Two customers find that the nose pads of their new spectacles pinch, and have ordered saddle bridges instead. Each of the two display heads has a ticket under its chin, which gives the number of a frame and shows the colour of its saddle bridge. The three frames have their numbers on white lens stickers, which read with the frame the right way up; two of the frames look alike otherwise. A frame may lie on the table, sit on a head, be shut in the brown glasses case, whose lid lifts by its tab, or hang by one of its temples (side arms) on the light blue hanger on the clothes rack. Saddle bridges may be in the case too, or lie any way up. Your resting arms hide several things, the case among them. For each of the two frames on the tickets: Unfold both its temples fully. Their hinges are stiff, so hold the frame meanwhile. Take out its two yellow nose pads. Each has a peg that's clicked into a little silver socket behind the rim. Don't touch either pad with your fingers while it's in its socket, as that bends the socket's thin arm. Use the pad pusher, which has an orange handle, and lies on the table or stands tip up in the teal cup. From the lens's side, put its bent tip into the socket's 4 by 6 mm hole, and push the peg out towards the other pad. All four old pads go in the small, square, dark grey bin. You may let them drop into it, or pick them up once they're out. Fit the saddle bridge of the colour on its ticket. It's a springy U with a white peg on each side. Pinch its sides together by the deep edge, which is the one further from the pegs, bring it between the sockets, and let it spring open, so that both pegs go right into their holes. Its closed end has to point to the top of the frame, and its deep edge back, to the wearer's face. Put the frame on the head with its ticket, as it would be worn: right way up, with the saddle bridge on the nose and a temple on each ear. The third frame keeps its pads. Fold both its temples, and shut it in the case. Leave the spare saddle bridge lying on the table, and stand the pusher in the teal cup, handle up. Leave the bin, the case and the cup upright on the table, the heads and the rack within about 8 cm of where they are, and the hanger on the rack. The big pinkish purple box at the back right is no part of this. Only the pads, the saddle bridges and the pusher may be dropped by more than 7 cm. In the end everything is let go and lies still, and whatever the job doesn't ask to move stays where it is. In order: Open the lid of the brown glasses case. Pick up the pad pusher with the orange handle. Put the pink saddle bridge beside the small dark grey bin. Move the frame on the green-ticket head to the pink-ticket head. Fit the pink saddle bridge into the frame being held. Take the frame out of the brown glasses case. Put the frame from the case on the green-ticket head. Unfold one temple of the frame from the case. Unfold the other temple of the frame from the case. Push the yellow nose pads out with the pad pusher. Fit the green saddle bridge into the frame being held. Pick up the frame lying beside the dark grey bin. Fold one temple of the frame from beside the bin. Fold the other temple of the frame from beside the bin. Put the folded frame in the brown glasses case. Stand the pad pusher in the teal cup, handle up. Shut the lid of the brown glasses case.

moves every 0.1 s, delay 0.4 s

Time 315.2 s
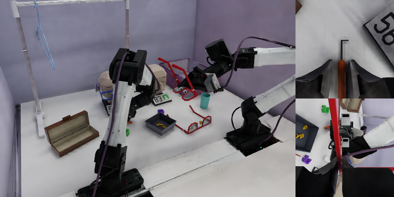C529 R529597445415547474451413504004 L463648464416552513516501599032

L501486500
L501473499499500499500
L502467497497507498500
L504461498497513496500
L506465497496520494500
L508475496495524493500
L510488498493526493500
L513495500492528492500
L514496503493528491512
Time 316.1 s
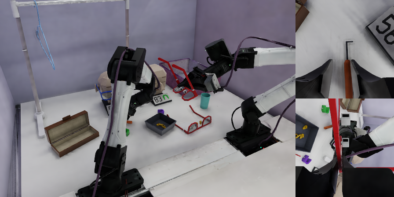C529 R529597445415547474451413504004 L462640461417553517524506597032

L515494505494529491512
L515491506495529490509
L514492506495529490500
L513492506495530490500
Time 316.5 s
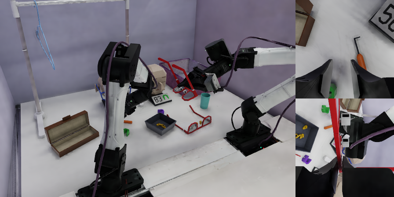C529 R529597445415547474451413504004 L462639456424559529546516588035

L513493505495530490500
L511492505495529491500
L512492504495529491500
L512492504495530490500
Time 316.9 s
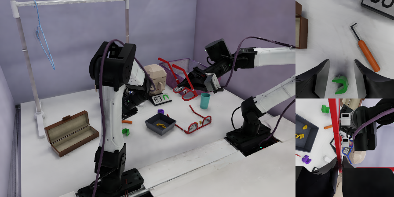C529 R529597445415547474451413504004 L465638453437566541567520571043

L513492503496530490500
L513492502496530490500
L514491502496531490500
L514491502496531490500
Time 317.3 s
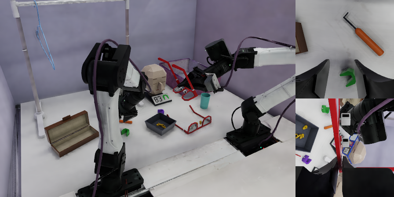C529 R529597445415547474451413504004 L466638451452574547584521551043

L514491501496531490500
L514492498495531490500
L514493496494532490500
L514493494494532491500
